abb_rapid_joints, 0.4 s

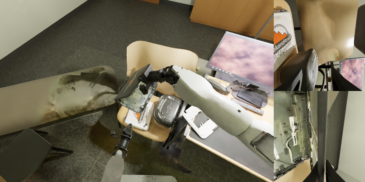R joints -35 -29 52 91 45 17 40, 629 62 269, 37 70 -61, 29 54 79, 10. L joints -14 0 -4 -63 75 7 37, 460 122 -51, 95 -31 -10, 6 -11 99, 44. Torso joints -203. Base. Camera 162 63 858, 54 2 -84, 2 -100 -1
T_ROB_R: MoveAbsJ [-35.1,-28.9,52.4,91.1,45.2,17.2,40.4], vmax, fine, tool0;
T_ROB_R: g_MoveTo 9.6;
T_ROB_L: MoveAbsJ [-13.9,0.2,-3.9,-62.7,75.4,7.5,37.4], vmax, fine, tool0;
T_ROB_L: g_MoveTo 44.3;
Set_torso [-203.2];
Set_base [0.0,0.0,0.0];

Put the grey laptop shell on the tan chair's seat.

T_ROB_R: g_MoveTo 0.0;
T_ROB_L: g_MoveTo 43.8;
Set_torso [-231.0];
Set_base [-0.1,0.0,0.0];
